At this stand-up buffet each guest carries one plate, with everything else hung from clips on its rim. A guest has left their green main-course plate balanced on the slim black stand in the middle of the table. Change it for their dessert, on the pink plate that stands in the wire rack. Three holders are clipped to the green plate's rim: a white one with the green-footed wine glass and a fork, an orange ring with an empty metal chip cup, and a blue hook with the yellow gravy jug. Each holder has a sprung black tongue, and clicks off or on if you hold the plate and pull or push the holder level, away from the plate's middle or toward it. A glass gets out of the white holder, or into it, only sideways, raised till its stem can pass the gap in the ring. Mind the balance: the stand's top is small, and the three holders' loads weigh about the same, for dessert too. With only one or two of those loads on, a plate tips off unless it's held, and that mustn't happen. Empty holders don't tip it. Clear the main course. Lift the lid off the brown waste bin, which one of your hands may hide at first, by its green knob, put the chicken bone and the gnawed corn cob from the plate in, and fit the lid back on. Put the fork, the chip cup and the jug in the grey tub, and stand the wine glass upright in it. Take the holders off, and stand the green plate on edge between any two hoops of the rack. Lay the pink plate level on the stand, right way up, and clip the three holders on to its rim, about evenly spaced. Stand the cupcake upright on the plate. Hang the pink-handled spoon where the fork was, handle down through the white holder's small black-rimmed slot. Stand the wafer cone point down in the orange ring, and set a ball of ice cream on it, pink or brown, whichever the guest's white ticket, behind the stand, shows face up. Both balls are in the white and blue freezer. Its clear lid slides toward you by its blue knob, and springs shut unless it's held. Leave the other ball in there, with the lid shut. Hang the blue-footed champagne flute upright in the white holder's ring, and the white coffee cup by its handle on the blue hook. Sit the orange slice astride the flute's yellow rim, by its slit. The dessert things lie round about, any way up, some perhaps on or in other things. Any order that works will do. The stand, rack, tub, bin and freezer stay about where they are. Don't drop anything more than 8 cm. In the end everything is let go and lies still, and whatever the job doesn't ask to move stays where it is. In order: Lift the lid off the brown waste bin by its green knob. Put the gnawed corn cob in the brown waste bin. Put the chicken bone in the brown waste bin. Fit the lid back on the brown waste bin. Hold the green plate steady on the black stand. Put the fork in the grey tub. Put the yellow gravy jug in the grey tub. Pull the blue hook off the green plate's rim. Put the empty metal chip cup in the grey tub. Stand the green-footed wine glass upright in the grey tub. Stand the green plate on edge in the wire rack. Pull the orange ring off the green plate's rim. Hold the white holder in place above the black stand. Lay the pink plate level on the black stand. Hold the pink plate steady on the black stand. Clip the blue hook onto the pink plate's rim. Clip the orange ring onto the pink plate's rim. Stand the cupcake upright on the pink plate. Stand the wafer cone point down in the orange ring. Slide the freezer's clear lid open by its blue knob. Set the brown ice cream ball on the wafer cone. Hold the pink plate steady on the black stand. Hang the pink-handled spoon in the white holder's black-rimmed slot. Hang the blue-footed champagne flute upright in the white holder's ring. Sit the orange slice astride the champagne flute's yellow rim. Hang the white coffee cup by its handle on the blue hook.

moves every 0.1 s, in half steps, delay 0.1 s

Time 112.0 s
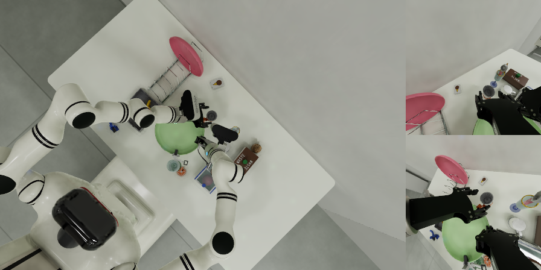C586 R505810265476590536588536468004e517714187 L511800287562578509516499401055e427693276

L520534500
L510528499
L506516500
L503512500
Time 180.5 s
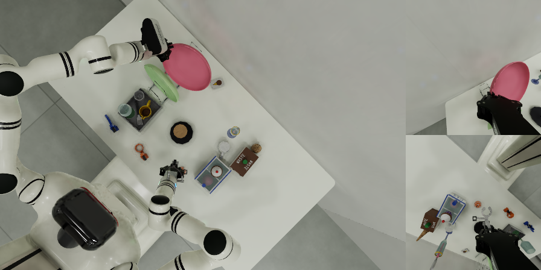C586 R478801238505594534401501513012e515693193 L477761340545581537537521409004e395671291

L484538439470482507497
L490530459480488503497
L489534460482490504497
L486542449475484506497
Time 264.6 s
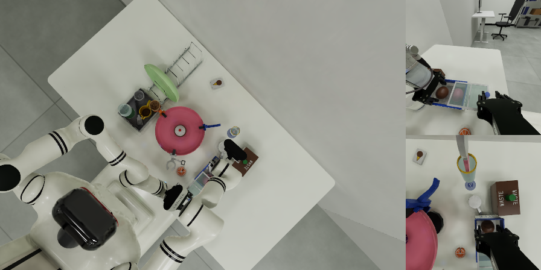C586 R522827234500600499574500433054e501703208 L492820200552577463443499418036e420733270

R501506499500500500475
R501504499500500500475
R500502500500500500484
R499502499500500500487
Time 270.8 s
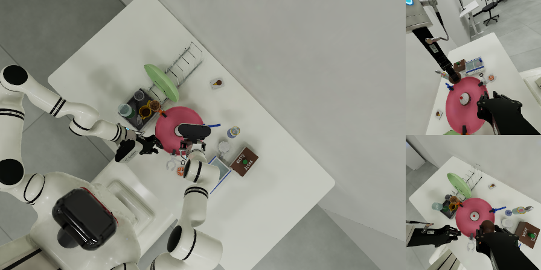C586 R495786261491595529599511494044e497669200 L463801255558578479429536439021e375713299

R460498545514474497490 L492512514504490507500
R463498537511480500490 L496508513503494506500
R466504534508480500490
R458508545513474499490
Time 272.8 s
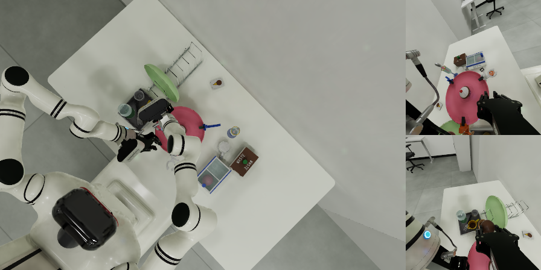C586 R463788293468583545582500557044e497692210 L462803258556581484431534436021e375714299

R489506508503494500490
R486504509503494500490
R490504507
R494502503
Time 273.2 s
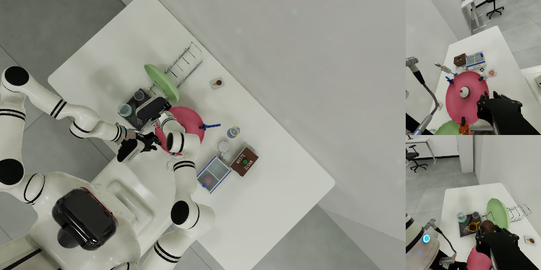C586 R461789295467582546580499559044e496694211 L462803258556581484431534436021e375714299

R496500501
R496500501
R496500501
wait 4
L506512497
L513520496501498499500
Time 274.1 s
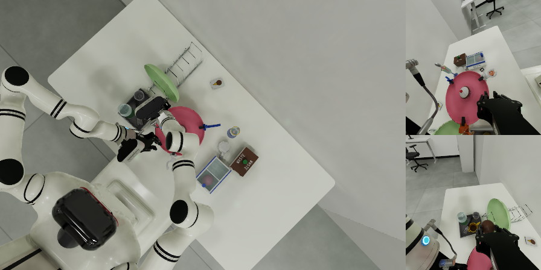C586 R461789296467583546580499560044e496695211 L462803258556582484431535436021e375715298

L511518492
L510514490
L510514493
L508514494
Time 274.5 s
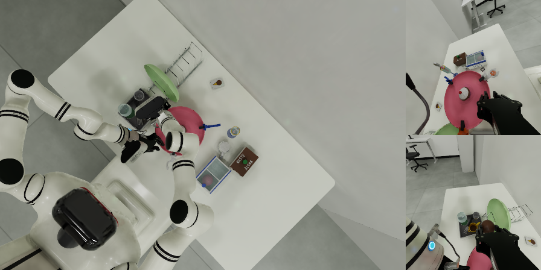C586 R461789296467583546580499560044e496695211 L465807257556581485432536436021e377719297

L508514494
L506506494
L504504493
L506504494
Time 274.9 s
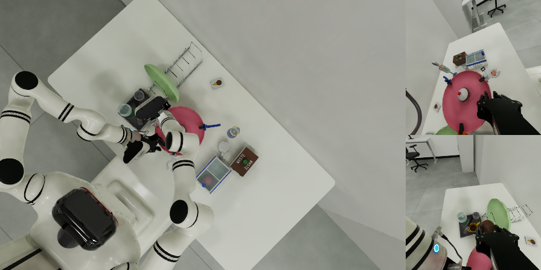C586 R461789296467583546580499560044e496695211 L465809257556581485432535436021e378721297

L506506494500502500487
L506506494500502500487
L503504494500500500484
L503502494500500500491
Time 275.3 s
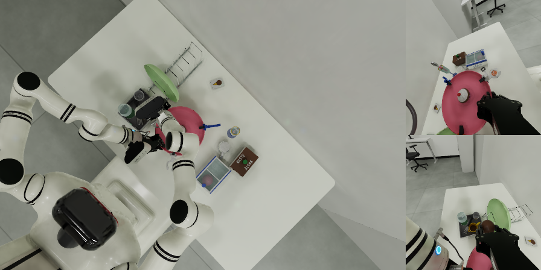C586 R461789296467583546580499560044e496695211 L466810257556582485432536436006e379721296

L501500496
L501500496
L501500496
L501498496
L501498496
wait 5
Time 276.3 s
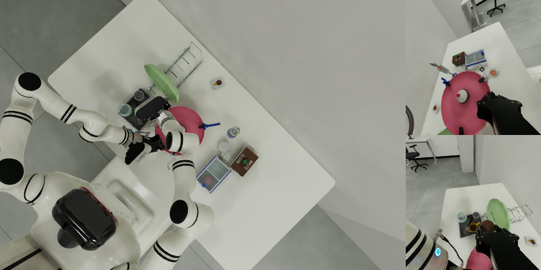C586 R461789296467583546580499560044e496695211 L466810256556582485431535436004e379722296

hold
R497502497
R494504497
R493510496
R492514497
R493520496
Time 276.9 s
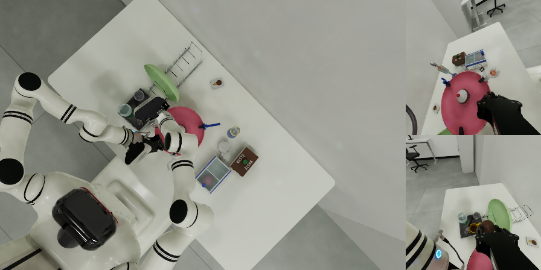C586 R459790295467582546580499560044e495695211 L466810256556582485431535436004e379722296

R499520499
R501518499
R503514497
R503514497
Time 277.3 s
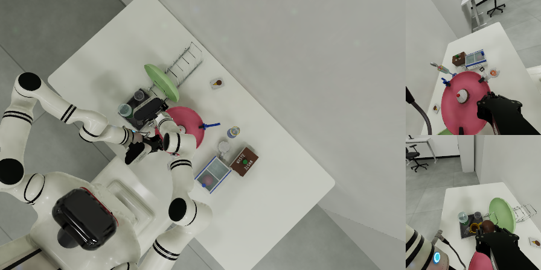C586 R458793295466582546580499560044e495697212 L466810256556582485431535436004e379722296

R504514499
R503514497
R504512499
R503508500
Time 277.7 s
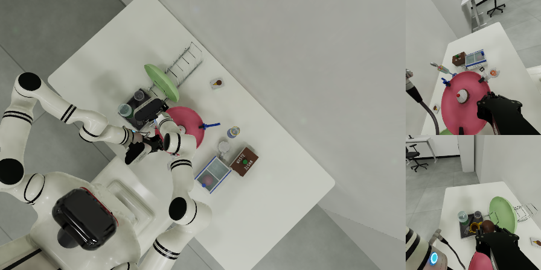C586 R458795295466582546580499560044e495699212 L466810256556582485431535436004e379722296

R501504499
R501504496
R503502497
R503502497
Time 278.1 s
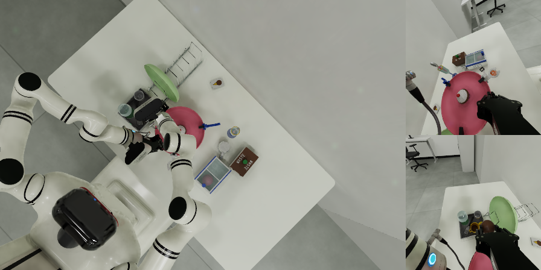C586 R458796295466582546580499560044e495699212 L466810256556582485431535436004e379722296

hold
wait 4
R500500500500498500514
R500500500500498500512
R499500501500500500509
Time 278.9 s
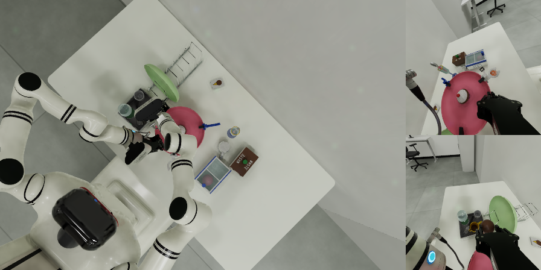C586 R459796295467582546580499560049e495699212 L466810256556582485432535436004e379722296

hold
hold
hold
hold
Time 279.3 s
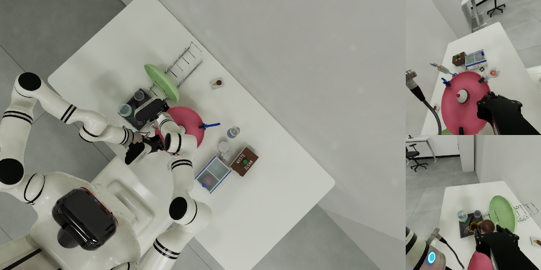C586 R459796295467582546580499560054e495699212 L466810256556582485432535436004e379722296

R506484492
R514470483
R540466483499512501500
R559470483497524500500
R568476483496532499500
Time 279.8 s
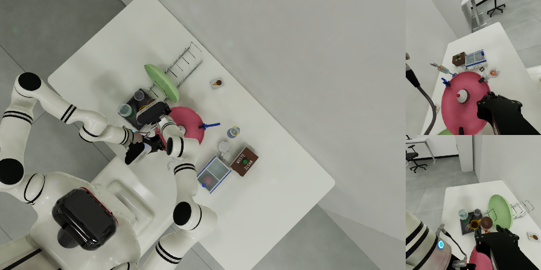C586 R464791290469584546584501554054e498692209 L466810256556582485432535436004e379722296

R569480490497536500500
R569482490496538501472
R568484486494538500472
R566484487494536500481
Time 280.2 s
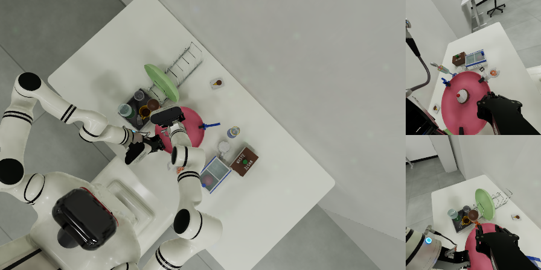C586 R478789286482586548596504529030e499683206 L466810256556582485432535436004e379722296

R565484489496536501500
R566486487496536501500
R565486486494536500500
R564486487494536500500
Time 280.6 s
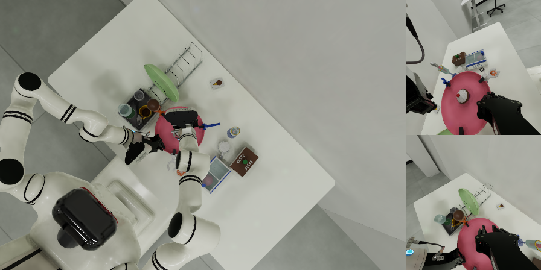C586 R491788283493588547600505505026e496677206 L466810256556582485432535436004e379722296

R562486486494536500500
R564488484493536501500
R564486484493536501500
R564490484494536500500
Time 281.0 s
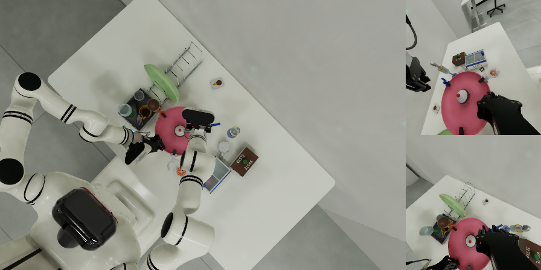C586 R506785279506590542597505475026e493674206 L466810256556582485432535436004e379722296

R561492482494536500500
R558498482493536501500e497508506
R559502483492536500500e501516507
R562510480492534500500
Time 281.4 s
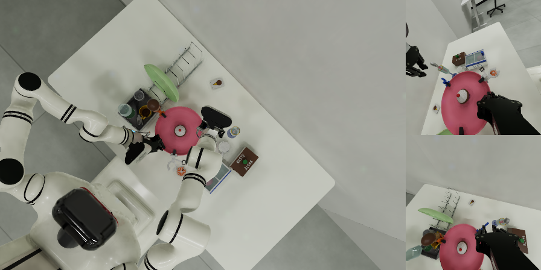C586 R517784276516592536588504452026e491674207 L466810256556582485432535436004e379722296

R555516479492532500500
R534514486494522500500
R524514490496516501500
R528512489496518501500
